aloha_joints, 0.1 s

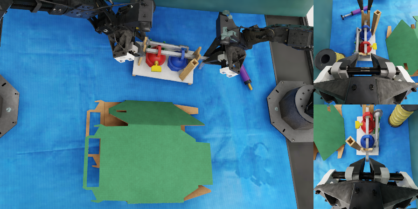R joints -34 -7 48 34 25 -54, 147 -160 94, 5 51 -86, 99 -12 -2, 10. L joints 33 12 30 112 -28 -84, 171 38 100, -7 -70 -71, -99 11 -1, 39. Camera -249 189 892, 29 -22 -93, -5 -98 21
[0.576, 0.203, 0.518, 1.950, -0.492, -1.461, 0.70, -0.587, -0.121, 0.834, 0.596, 0.444, -0.950, 0.17]

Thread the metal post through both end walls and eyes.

[0.567, 0.218, 0.487, 1.961, -0.491, -1.490, 0.00, -0.595, -0.120, 0.829, 0.591, 0.443, -0.947, 0.00]
